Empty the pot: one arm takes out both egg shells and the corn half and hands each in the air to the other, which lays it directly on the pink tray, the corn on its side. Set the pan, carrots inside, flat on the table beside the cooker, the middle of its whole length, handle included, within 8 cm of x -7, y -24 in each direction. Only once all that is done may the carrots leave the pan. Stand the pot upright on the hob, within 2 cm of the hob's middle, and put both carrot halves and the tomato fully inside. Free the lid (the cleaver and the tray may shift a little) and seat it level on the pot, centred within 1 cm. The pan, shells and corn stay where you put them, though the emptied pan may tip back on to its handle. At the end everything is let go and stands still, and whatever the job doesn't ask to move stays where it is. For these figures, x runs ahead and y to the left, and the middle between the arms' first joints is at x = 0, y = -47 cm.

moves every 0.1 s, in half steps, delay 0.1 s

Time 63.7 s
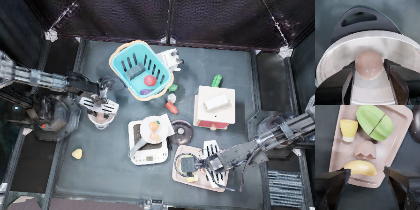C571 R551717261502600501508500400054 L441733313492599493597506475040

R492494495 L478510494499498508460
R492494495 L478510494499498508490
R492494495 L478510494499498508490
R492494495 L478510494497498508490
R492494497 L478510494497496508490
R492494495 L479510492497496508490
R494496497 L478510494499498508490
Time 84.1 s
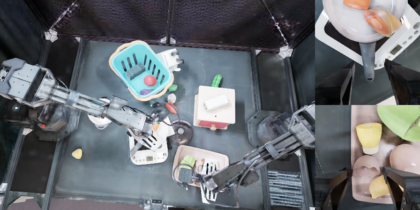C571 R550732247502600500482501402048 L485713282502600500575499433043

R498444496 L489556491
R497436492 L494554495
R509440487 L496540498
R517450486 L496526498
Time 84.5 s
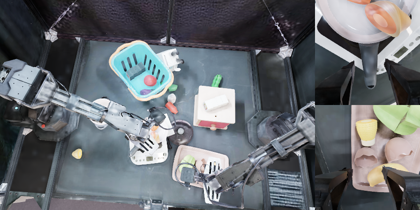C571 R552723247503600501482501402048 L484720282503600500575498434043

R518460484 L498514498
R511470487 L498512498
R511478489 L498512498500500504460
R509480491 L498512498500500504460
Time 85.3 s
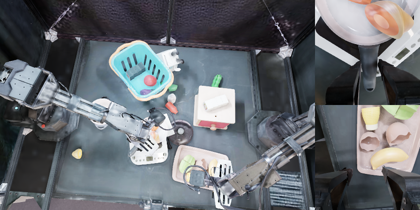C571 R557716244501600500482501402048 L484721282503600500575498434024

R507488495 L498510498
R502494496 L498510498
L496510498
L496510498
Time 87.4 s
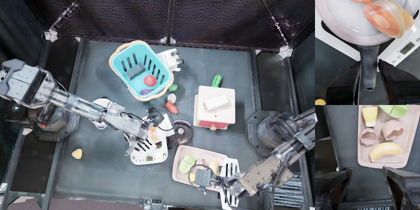C571 R559704246495600499483499401048 L481718282501600500570500429024

R518446562502490522500 L470482499500528498490
R520452568504490524500 L468488499500528498490
R517454572506490525500 L466492499500528498490
R511474551504494516500 L478492500500520498490
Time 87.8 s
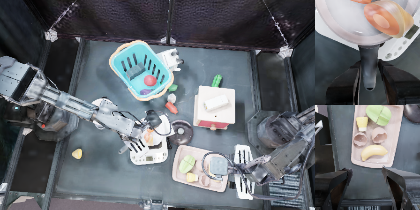C571 R562693255479598498490496401048 L476716282501600500558499418024

R511478553504494516500 L476494500500522498490
R514478564506492521500 L472496501500528498490
R516472570506490525500 L470496501500530498490
R515476574506490527500 L466494501500532500490
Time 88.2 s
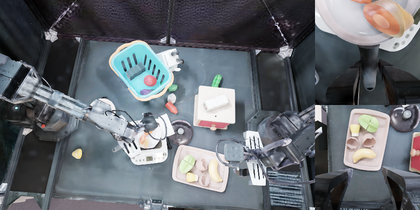C571 R565686264466594497495495400048 L471716282501600500545499411024

R517480578506490527500 L464494501500532500490
R514486570506492525500 L468496499500528498490
R513490572506492525500 L466496499500530498490
R515494576506490527500 L462496500500534498490
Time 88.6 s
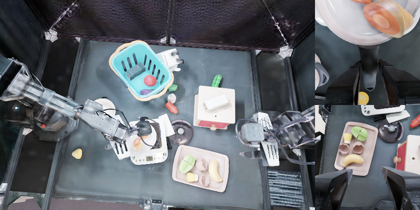C571 R568680276450586495503496400048 L465715282502600499528499404024

R510498563504494522500 L468496501500530500490
R509502555502496518500 L464498501500532500490
R510504547503494514500 L458498502500538500490
R503508534501498508500 L452498500500544500490
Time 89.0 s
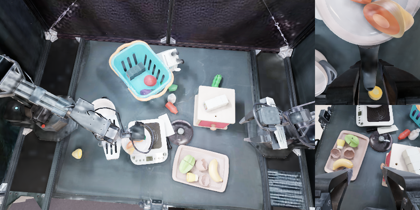C571 R571676287437577494509499400048 L458715282502600499508499400024

R499512516 L450500499500544500490
R496518500 L448500499500544500490
R496520498501498494500 L448500501500544500490
R496518500501500494500 L448500501500544500490
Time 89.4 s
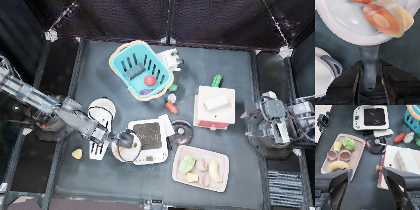C571 R572676289435576494508499400048 L449715282502600498480499402024

R496518502501500494500 L450500501500544500490
R494518501501500494500 L450508501500544500490
R494518501503500494500 L450510501500542500490
R494518501503500494500 L460528500502534502490
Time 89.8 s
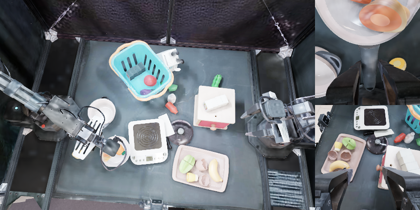C571 R572676289435575493508499400048 L440715283502600498455499411024

R496518502501500494500 L470540499502526502490
R496520500501500492500 L484552501502514502490
R494518499501500494500 L494556499502508502490
R494518499501500494500 L498550500
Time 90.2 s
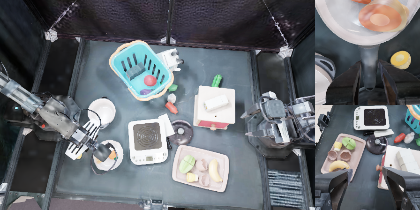C571 R572676289435575493509499400048 L437723283502600498446499416024

R494518501501500494500 L498544500
R494518501503500494500 L498538500
R494518501503500494500 L498534500
R494518499501500494500 L498522500
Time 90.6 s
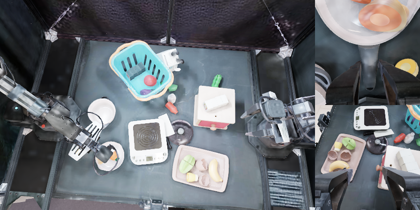C571 R571676289434575494509499400048 L437729283502600498446499416024

R496518500501500492500 L498512500
R496518500501500492500 L498508500500502502515
R494518499501500494500 L498508500500502502515
R494518501501500494500 L498508500500500502513
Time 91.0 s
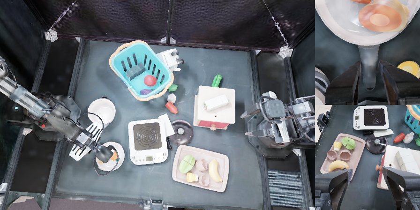C571 R572676289435575494509499400048 L437730282503600497445499416036

R494518499501500494500 L496506502
R494518499501500494500 L496480502
R494518501501500494500 L498456502
R494518501501500494500 L504432502502506502500
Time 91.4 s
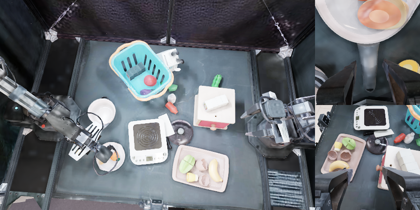C571 R572676288435575493509499400048 L435727283501600498445499416038

R496518502503500492500 L512418503500510500500
R496518502503500492500 L512436503498510502500
R494518501501500494500 L519456516498520504500
R494518499501500494500 L524470526497532506500
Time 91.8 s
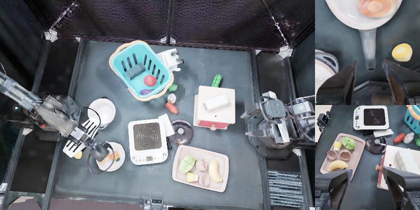C571 R572676289435575493509499400048 L436717285500600498438498422038

R494518499501502494500 L529478533497538506500
R494518501503500494500 L529486535495538506500
R494518499501500494500 L527492535495540508500
R494518499501500494500 L529494535497540508500
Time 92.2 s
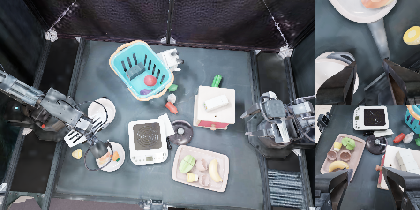C571 R571676289434575494508499400048 L439715292496600497419495441038

R496518502501500492500 L527496535497540508500
R496518500501500492500 L529494535497540508500
R494518501501500494500 L529494537497540508500
R494518501503500494500 L529494537497540508500
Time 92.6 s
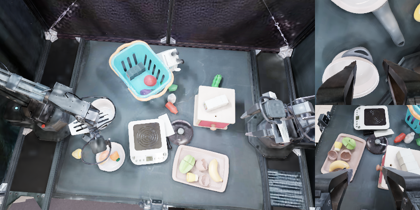C571 R572676288435575493509499400048 L443714298491600498407491465038

R494518501503500494500 L529496537495540508500
R494518501501500494500 L529496537495540508500
R494518499501500494500 L529494539495540508500
R494518501501500494500 L525496536497538508500
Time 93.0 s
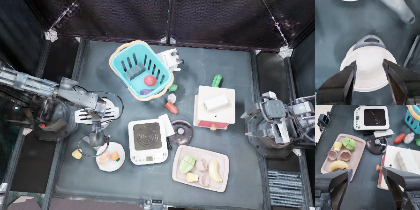C571 R572676289435575493509499400048 L447714305487599500401487491038

R494518501501500494500 L520496524497526506500
R496518502503500492500 L518496520498522504500
R496518502503500492500 L516496518498520504500
R494518501501500494500 L516496518498518504500
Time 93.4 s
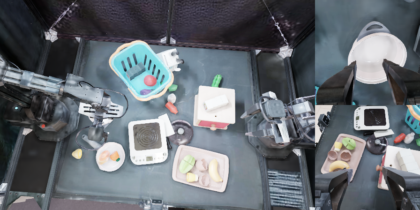C571 R572676289435575494509499400048 L449714309484599502402484508038

R494518499501500494500 L517496516498516504500
R494518499501502494500 L513496511498512502500
R494518501501500494500 L513496511500512502496
R494518499501500494500 L513496511498514504500
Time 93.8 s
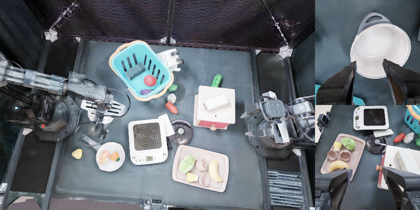C571 R572676289435575493509499400048 L450714312483599503403483517037

R494518501501500494500 L515496513498514504500
R496518502503500492500 L511496509498508502500
R496518502503500492500 L508498505
R494518501501500494500 L508498501
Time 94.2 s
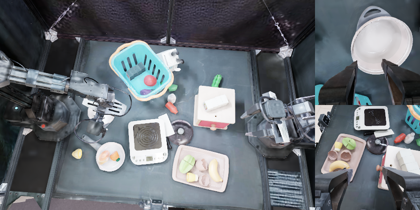C571 R572676289435575494509499400048 L451714313482598504404482523034

R494518499501500494500 L506498501
R494518501501500494500 L506498501
R494518501501500494500 L506498501
R494518501501502494500 L506498501
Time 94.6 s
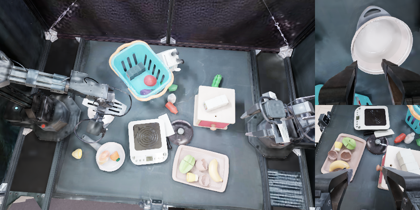C571 R572676288435575493509499400048 L451714313482598504404482523034

R494518501501502494500 L506498501
R496518502503500492500 L506498501
R496518500503500492500 L506498501
R494518499501500494500 L506498501
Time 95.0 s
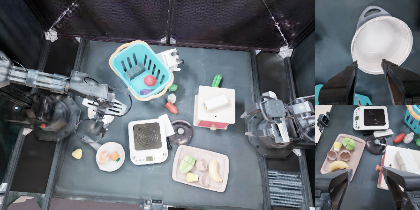C571 R572676289435575494508499400048 L451714313482598504404482523034

R494518499501500494500 L506498501
R494518501501500494500 L504498498
R494518501501500494500
R494518501501500494500
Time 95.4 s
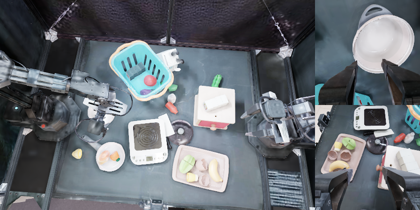C571 R572676289435575493509499400048 L452713314482598503404482523034

R494518501503500494500
R496518502503500492500
R496518502503500492500
R494518499501500494500
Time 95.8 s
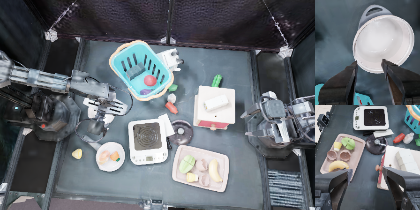C571 R572676289435575494509499400048 L452713313482598503404482523034

R494518499501500494500
R494518499501500494500
R494518499501500494500
R494518501501500494500
R494518499501500494500
R496518502501500492500
R496518502501500492500
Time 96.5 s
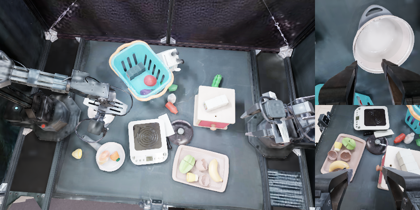C571 R572676289435575493509499400048 L452713313482598503404482523034

R494518501501502494500 L508520497500506502500
R494516501501502494500 L517536494500514502500
R494518501503500494500 L515532493500512500500
R494518499501500494500 L511532493500508498500
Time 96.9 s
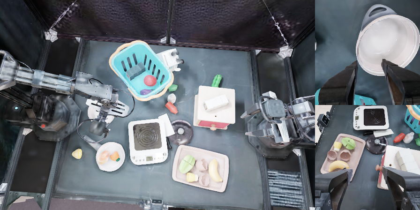C571 R572676289435575494508499400048 L454717313482598504406481527034

R494518499501500494500 L505534494502506500500
R494518499501500494500 L501538494502506502500
R494518499501500494500 L497534494500506502500
R494518499501500494500 L492528495
